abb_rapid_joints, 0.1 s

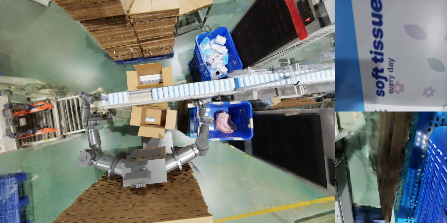R joints 132 -47 -85 -100 37 144 14, 425 -529 372, 2 2 -100, 0 -100 -2, 77. L joints 20 51 -44 -70 -56 116 -34, 611 546 412, 1 0 -100, 1 -100 0, 57. Camera 336 -214 1592, 4 -1 -100, -10 -99 0
T_ROB_R: MoveAbsJ [131.6,-47.1,-85.0,-100.2,37.0,143.6,14.2], vmax, fine, tool0;
T_ROB_R: g_MoveTo 76.7;
T_ROB_L: MoveAbsJ [19.9,50.6,-43.8,-69.7,-56.4,116.0,-33.9], vmax, fine, tool0;
T_ROB_L: g_MoveTo 56.5;

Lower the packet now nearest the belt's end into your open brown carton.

T_ROB_L: MoveAbsJ [18.6,50.7,-44.0,-70.2,-56.8,117.6,-34.4], vmax, fine, tool0;
T_ROB_L: g_MoveTo 47.1;
